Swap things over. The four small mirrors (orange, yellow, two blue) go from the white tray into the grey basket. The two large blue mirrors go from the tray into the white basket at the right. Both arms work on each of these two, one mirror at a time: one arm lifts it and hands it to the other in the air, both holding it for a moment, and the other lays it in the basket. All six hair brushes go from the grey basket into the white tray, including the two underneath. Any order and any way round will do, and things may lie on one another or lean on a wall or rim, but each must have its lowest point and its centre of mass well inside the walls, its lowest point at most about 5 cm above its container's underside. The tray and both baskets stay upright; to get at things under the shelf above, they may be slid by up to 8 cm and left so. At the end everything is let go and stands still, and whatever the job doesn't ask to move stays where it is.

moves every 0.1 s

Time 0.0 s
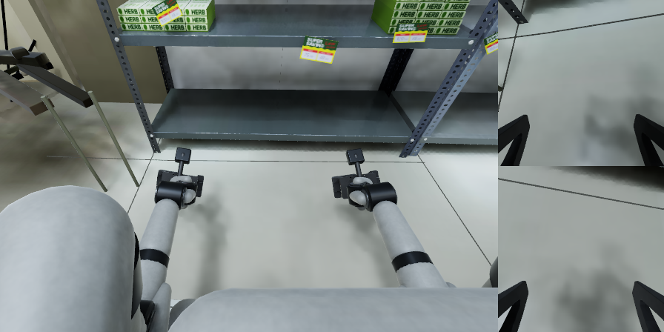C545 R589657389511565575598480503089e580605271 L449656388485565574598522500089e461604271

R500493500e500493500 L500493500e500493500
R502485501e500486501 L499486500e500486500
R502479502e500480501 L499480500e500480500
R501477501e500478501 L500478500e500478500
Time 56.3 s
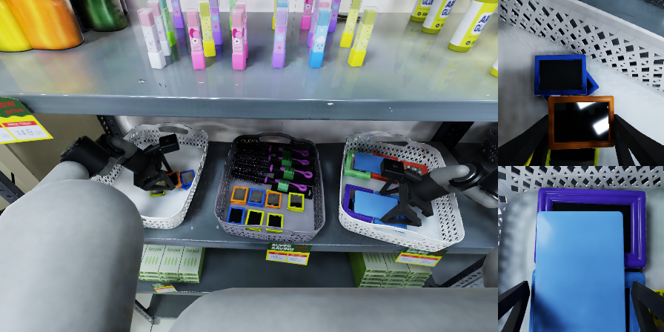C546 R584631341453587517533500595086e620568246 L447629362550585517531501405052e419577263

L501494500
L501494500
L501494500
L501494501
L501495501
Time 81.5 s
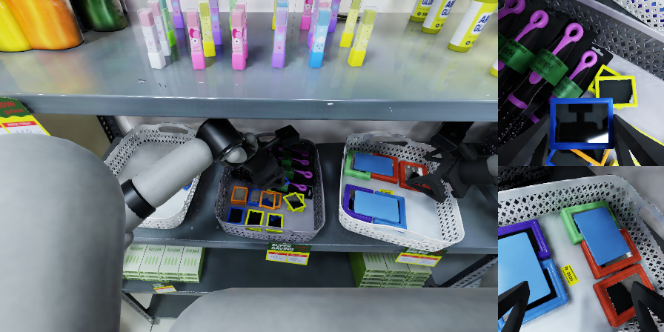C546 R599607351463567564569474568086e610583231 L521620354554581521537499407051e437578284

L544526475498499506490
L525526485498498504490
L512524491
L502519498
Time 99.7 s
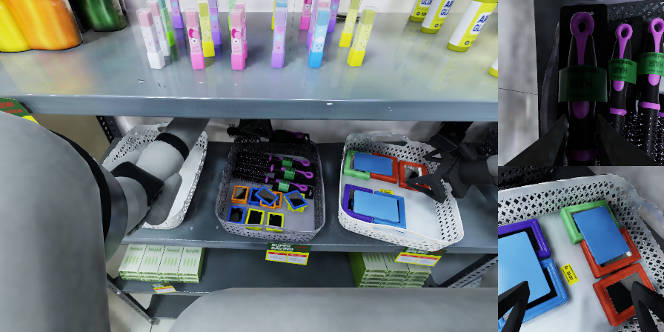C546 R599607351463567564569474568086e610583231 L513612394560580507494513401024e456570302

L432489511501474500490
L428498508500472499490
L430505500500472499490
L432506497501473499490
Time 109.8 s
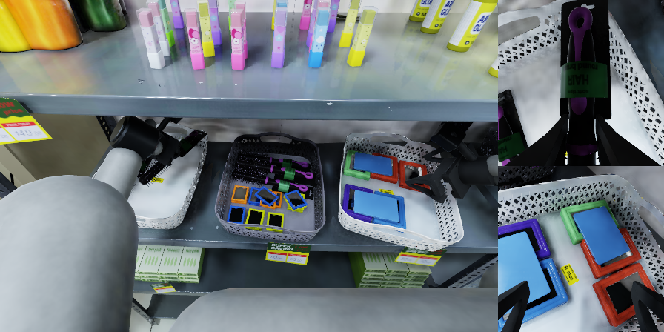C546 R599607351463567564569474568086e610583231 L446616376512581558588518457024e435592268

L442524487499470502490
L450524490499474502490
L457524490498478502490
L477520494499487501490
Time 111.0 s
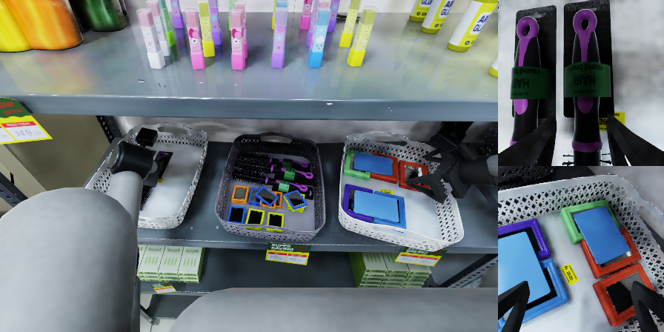C546 R599607351463567564569474568086e610583231 L428633371491582556598518489042e447601265

L494498501
L496499501
L497499501
L498498501
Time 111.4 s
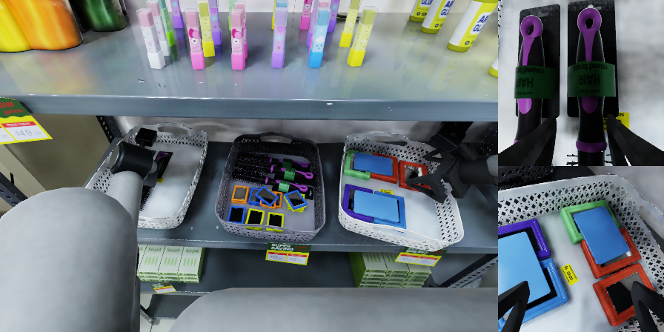C546 R599607351463567564569474568086e610583231 L427633371490582556598519489042e446601266

L499498500
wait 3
L500486500
L500472500
L507467504501504500500
L516472507501508499500
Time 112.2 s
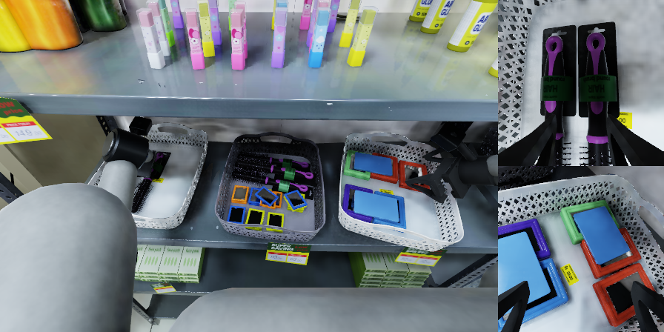C546 R599607351463567564569474568086e610583231 L426623372488581558597522489042e442598267

L534484507499516497500
L549487509499524496500
L556485510499528496500
L556482510499529497500
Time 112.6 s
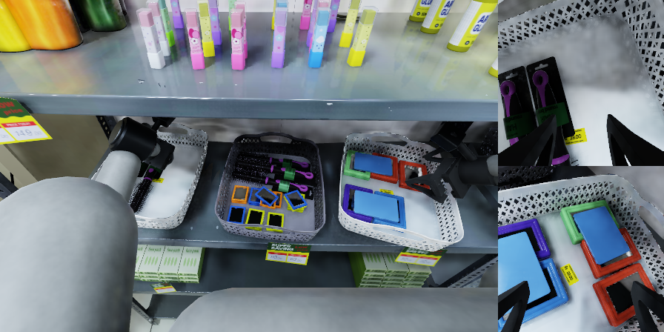C546 R599607351463567564569474568086e610583231 L444618376510582557589518459042e436592269

L557484508499529497500
L556486506499529497500
L556492502499529497500
L555497500498529497500
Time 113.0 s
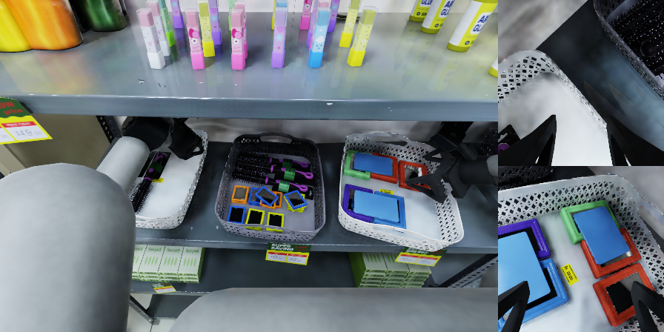C546 R599607351463567564569474568086e610583231 L466613379534581548566516427042e431585274

L555503497497528498500
L555504495498528498500
L556504493498529498500
L554506492498528498500
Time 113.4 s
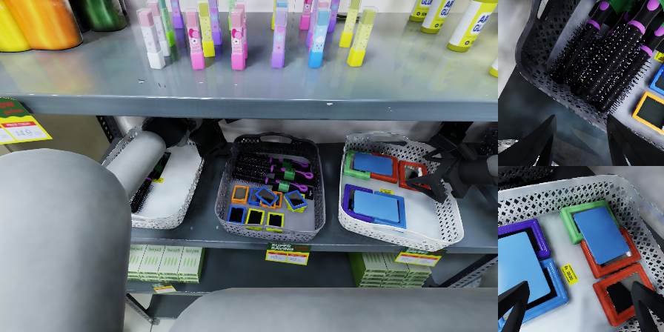C546 R599607351463567564569474568086e610583231 L488615377551581530533513407042e433581280

L556506490499528498500e516497518
L556506489499528498500
L557507487499529498500
L556506486500529498500
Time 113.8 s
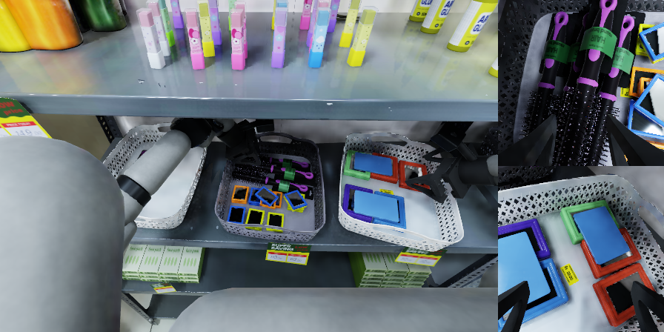C546 R599607351463567564569474568086e610583231 L509619373560579508495513401043e440580287

L545503488500523499500
L536502489499517499500
L518500493499509500500
L507500495499504500500
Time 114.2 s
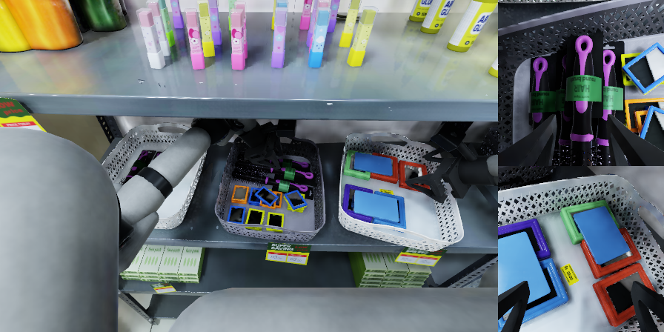C546 R599607351463567564569474568086e610583231 L521619371562578497477515404043e446579292

L501500497
L501500497
L500501496
L500501496
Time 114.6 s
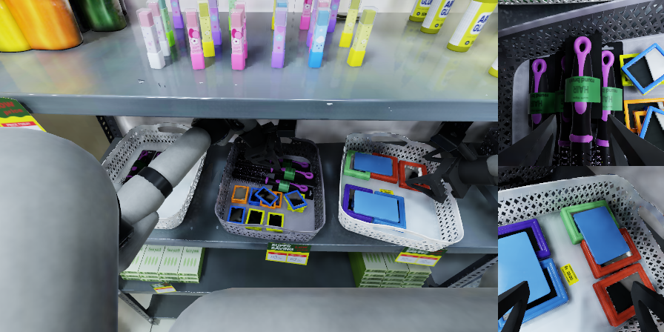C546 R599607351463567564569474568086e610583231 L521619370562578496476514404043e446579292

L500500498
hold
hold
hold
L501513502
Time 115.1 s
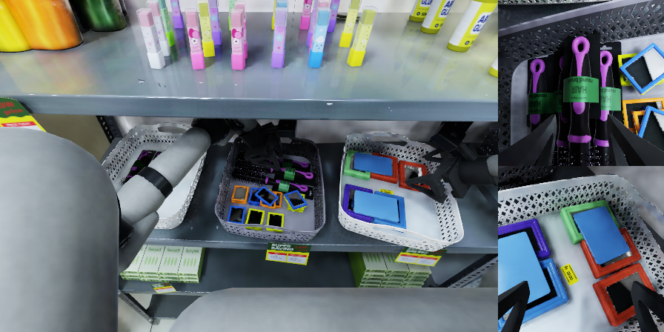C546 R599607351463567564569474568086e610583231 L521620370561579495475514404043e446579292

L502525505
L502529505500501500500
L504525503
L504513503501500499464
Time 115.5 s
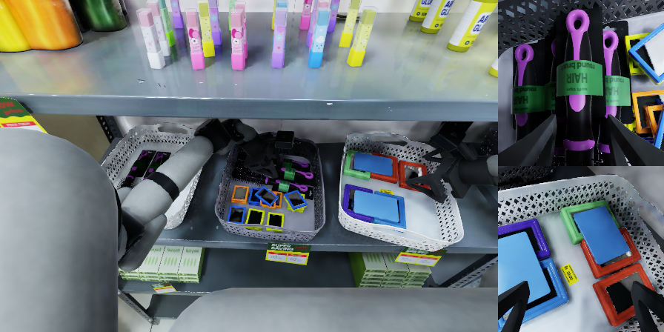C546 R599607351463567564569474568086e610583231 L520630371560579493473513405036e449580293

L503504502501499499464
L502499502501499499477
L501499502501499499483
L501499502501499499483
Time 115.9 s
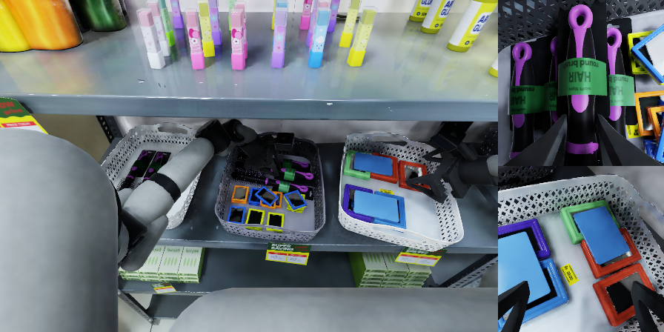C546 R599607351463567564569474568086e610583231 L521631371560579494473513404025e450581293

L502499502501499499483
L502489500
L501477500
L500469500
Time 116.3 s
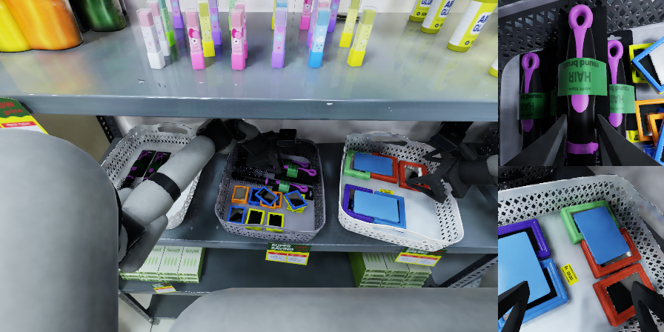C546 R599607351463567564569474568086e610583231 L522626371562578495474514404025e449580292

L498468501
L497480501
L498491500
L497498499
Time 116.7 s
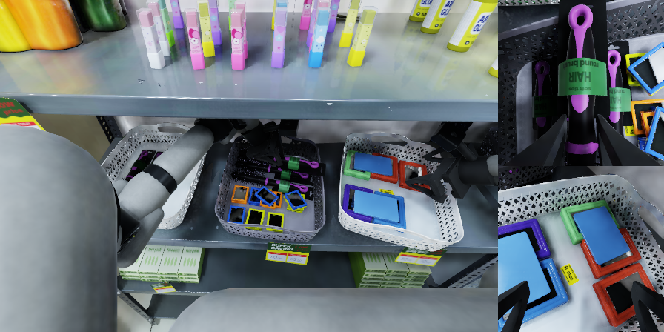C546 R599607351463567564569474568086e610583231 L522620372561579495474515405025e448578293

L498498499
L499497499
L499498499
L499498500
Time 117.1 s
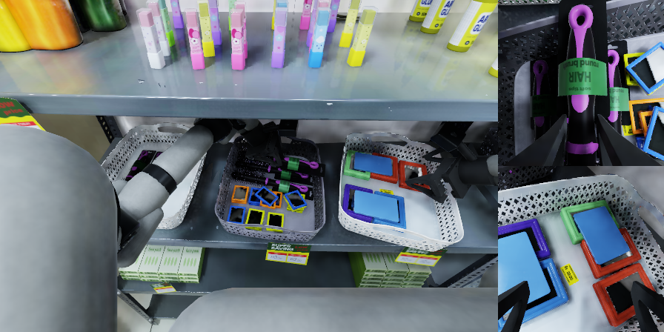C546 R599607351463567564569474568086e610583231 L522620371561579495474514405025e447578293

hold
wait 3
L493492503501495500490
L486484507501489500490
L472479511503481499490
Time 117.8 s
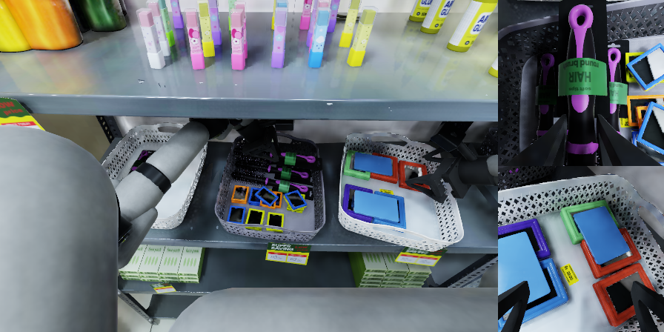C546 R599607351463567564569474568086e610583231 L519616372561579498480513403025e445578292

L462479514504475498490
L454488511503473498490
L452496509502473499490
L452501506501473498490
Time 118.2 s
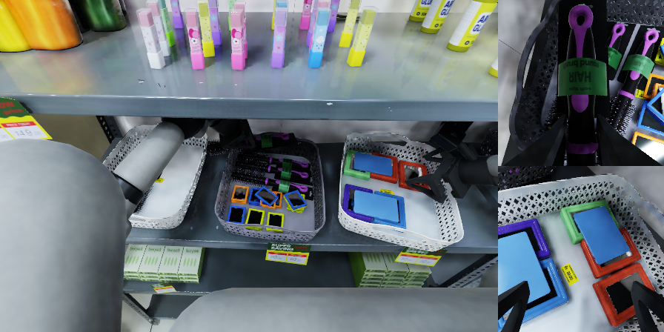C546 R599607351463567564569474568086e610583231 L500608378558576527521518404025e437581283

L451503505502473498490
L451506503501472498490
L452509500500473498490
L453509498499473498490
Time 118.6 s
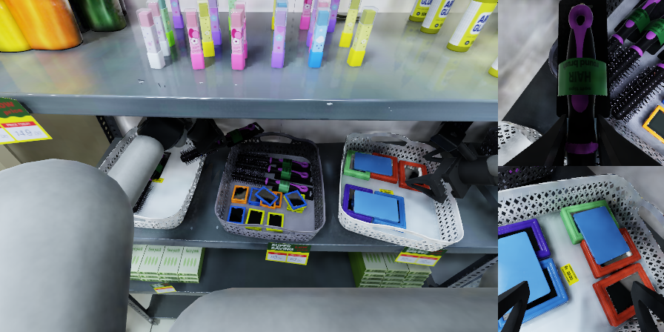C546 R599607351463567564569474568086e610583231 L480609380545575549557518419025e435587275

L452509496498473498490
L454510494497473498490
L456511492497473497490
L456515489496473498490
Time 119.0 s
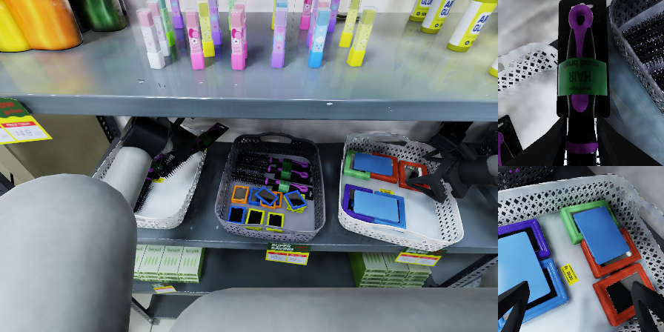C546 R599607351463567564569474568086e610583231 L460613377527576559583512446025e438593269

L455519488495473499490
L457523486494473499490
L458527485494473499490
L467528486494478499490
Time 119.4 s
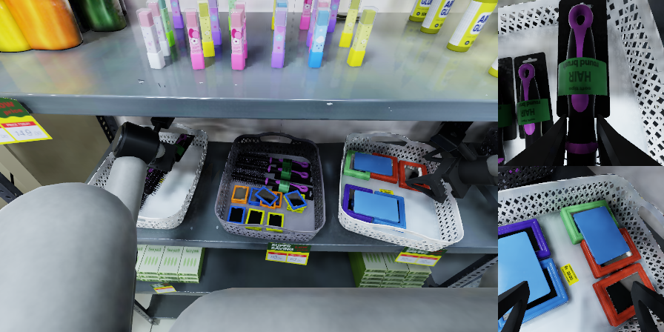C546 R599607351463567564569474568086e610583231 L443621372507580559597507478025e445599267

L476527487495483499490
L487521493497490500490
L493519497498495501490
L498518499
